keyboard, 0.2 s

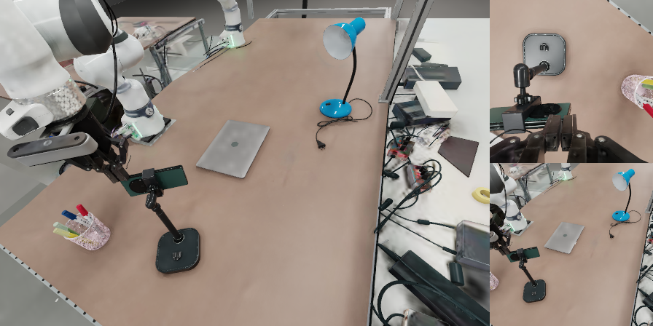R -355 375 333, -1 100 0, -98 -1 -17, 0. Camera 639, -9 74 67, 99 12 0

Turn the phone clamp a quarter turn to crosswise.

> x1
